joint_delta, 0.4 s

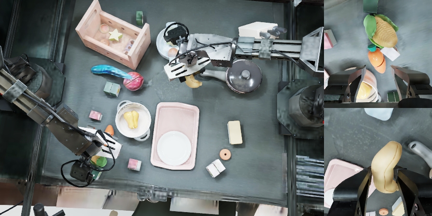R joints -10 17 5 1 68 51, 62 -54 93, 0 -1 -100, 50 -86 1, 30. L joints -36 5 30 9 58 65, -157 193 59, 14 -3 -99, 29 96 1, 47. Camera -229 14 939, 21 1 -98, 8 -100 1

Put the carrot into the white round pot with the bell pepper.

R594518496499482468493 L500500500500500500498
